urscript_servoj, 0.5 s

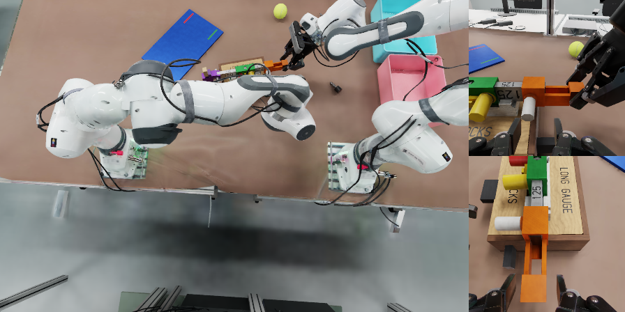R joints -49 39 74 -142 -23 157 -62, 394 -181 111, -12 49 -86, 97 23 0, 48. L joints -93 50 15 -78 47 109 -122, 294 -141 131, 84 22 -50, 25 -97 0, 40. Camera -246 9 1035, 22 1 -98, 6 -100 0
servoj([-0.8533, 0.6851, 1.2922, -2.4784, -0.4098, 2.7347, -1.0828]) # right
rq_move(110) # right
servoj([-1.6300, 0.8752, 0.2635, -1.3672, 0.8270, 1.9084, -2.1329]) # left
rq_move(136) # left

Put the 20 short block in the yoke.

servoj([-0.8594, 0.6895, 1.2998, -2.4812, -0.4067, 2.7294, -1.0954]) # right
rq_move(111) # right
rq_move(134) # left
